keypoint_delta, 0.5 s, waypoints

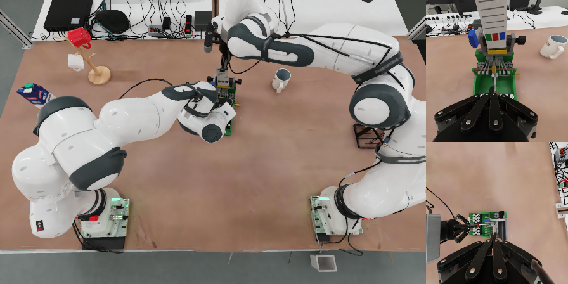R 35 779 633, -16 99 1, 13 2 99, 2. L 17 942 516, 9 75 66, 99 0 -13, 0. Camera 1054, -1 94 35, 100 1 0

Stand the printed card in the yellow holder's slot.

R502501501501500505499500496 L500500500504500499496500501
